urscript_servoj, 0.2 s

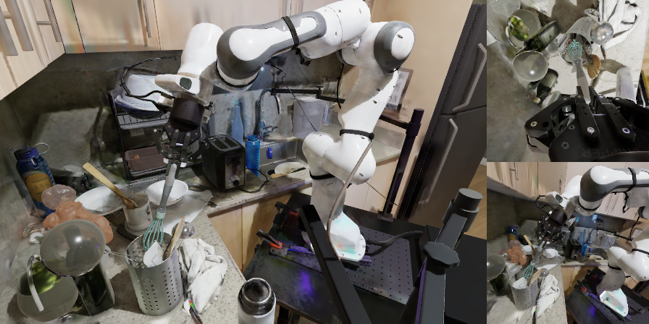R joints 54 -28 -9 -137 26 130 -98, 307 398 534, -1 54 -84, -79 -52 -33, 16. Camera -67 775 818, 40 -79 -46, -89 -45 0
servoj([0.9409, -0.4840, -0.1643, -2.3886, 0.4533, 2.2607, -1.7168])
rq_move(209)

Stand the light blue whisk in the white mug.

servoj([0.9035, -0.5384, -0.1413, -2.2786, 0.3858, 2.1289, -1.6070])
rq_move(254)
